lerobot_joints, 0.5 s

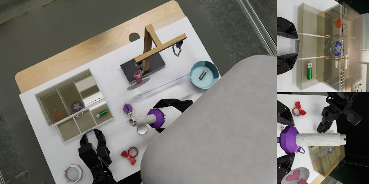R joints 40 -24 19 -123 25 9 37, 187 -17 170, 34 71 -62, 93 -35 11, 66. L joints 20 37 -47 -86 41 -16 35, 253 229 25, 75 1 -66, 2 -100 0, 34. Camera 157 65 1023, 16 -8 -98, -44 -90 0
{"right_j1.pos": 39.9, "right_j2.pos": -24.0, "right_j3.pos": 18.6, "right_j4.pos": -122.5, "right_j5.pos": 24.8, "right_j6.pos": 8.6, "right_j7.pos": 37.5, "right_grip.pos": 71, "left_j1.pos": 19.7, "left_j2.pos": 37.5, "left_j3.pos": -46.5, "left_j4.pos": -86.4, "left_j5.pos": 41.3, "left_j6.pos": -16.0, "left_j7.pos": 34.7, "left_grip.pos": 37}

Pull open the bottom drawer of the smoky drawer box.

{"right_j1.pos": 39.9, "right_j2.pos": -24.0, "right_j3.pos": 18.6, "right_j4.pos": -122.5, "right_j5.pos": 24.8, "right_j6.pos": 8.6, "right_j7.pos": 37.5, "right_grip.pos": 27, "left_j1.pos": 23.2, "left_j2.pos": 36.8, "left_j3.pos": -44.9, "left_j4.pos": -86.6, "left_j5.pos": 39.2, "left_j6.pos": -16.9, "left_j7.pos": 34.2, "left_grip.pos": 0}
